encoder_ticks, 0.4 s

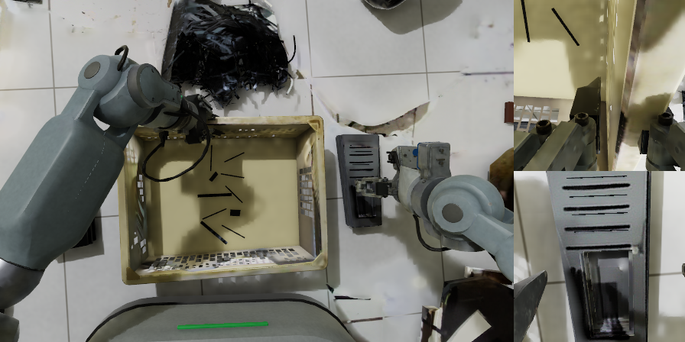R joints -37 22 -46 102 101 -30 36, 295 -340 100, 13 0 -99, 4 -100 0, 93. L joints 44 -74 4 -74 -150 -21 -70, 407 0 104, -5 -50 -86, 100 3 -7, 18. Camera 293 14 886, 3 -11 -99, -1 -99 11
1631,2295,1530,3206,3199,1712,2462,93,2553,1211,2092,1209,343,1807,1252,18

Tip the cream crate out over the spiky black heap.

1650,2242,1551,3287,3242,1689,2495,94,2552,1212,2092,1210,343,1805,1248,0
